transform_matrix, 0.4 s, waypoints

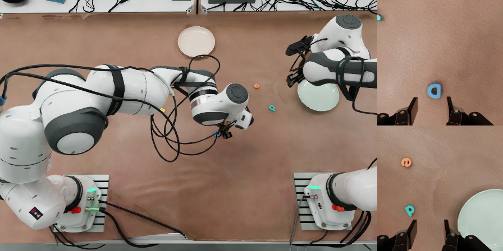R 442 -404 154, 0 1 -100, 41 -91 -1, 44. L 262 -80 72, 0 1 -100, -94 -34 0, 46. Camera -36 52 1027, 32 1 -95, -1 -100 -1
right matrix: 0.912 0.410 0.001 0.442 0.410 -0.912 0.006 -0.404 0.003 -0.005 -1.000 0.154; gripper: 0.044
left matrix: 0.336 -0.942 -0.003 0.262 -0.942 -0.336 0.009 -0.080 -0.010 0.000 -1.000 0.072; gripper: 0.046

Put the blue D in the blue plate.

right matrix: 0.912 0.410 0.000 0.442 0.410 -0.912 0.006 -0.404 0.003 -0.005 -1.000 0.154; gripper: 0.043
left matrix: 0.337 -0.941 -0.002 0.261 -0.941 -0.337 0.010 -0.078 -0.010 -0.001 -1.000 0.046
